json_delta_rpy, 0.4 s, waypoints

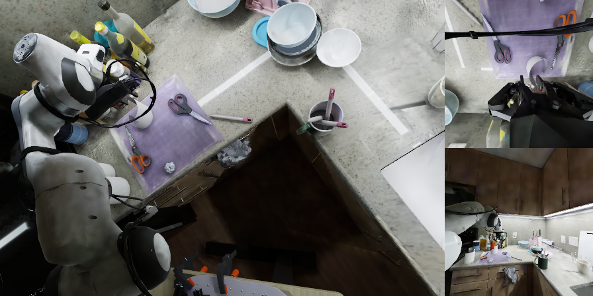R 724 314 144, 3 -3 -100, -57 82 -4, 38. Camera 450 -201 852, 14 26 -96, 3 -97 -26

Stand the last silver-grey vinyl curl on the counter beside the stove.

{"arm": {"position": {"x": -4.0, "y": 1.5, "z": -57.2}, "rotation": {"roll": 1.6, "pitch": 1.7, "yaw": -0.5}}}
